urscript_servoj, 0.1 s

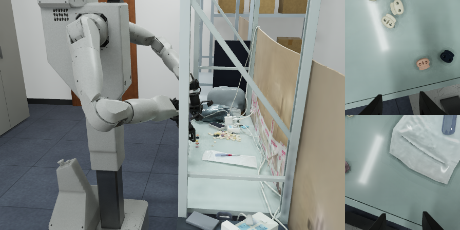R joints -28 -47 65 109 -86 -37 -48, 487 -104 99, 46 17 -87, 34 -94 0, 31. L joints 58 54 -93 -102 116 38 -48, 508 198 99, 19 -5 -98, -25 -97 0, 33. Torso joints -172. Base. Camera 539 -1619 782, -10 93 -34, 99 10 0
servoj([-0.4803, -0.8204, 1.1421, 1.9094, -1.4924, -0.6449, -0.8367]) # right
rq_move(166) # right
servoj([1.0135, 0.9397, -1.6298, -1.7850, 2.0286, 0.6576, -0.8366]) # left
rq_move(162) # left
set_torso([-0.172])
set_base([0.000, 0.000, 0.0000])

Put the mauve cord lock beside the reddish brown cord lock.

servoj([-0.4803, -0.8204, 1.1421, 1.9134, -1.4924, -0.6439, -0.8360]) # right
rq_move(164) # right
rq_move(161) # left
set_base([0.000, 0.000, -0.0001])
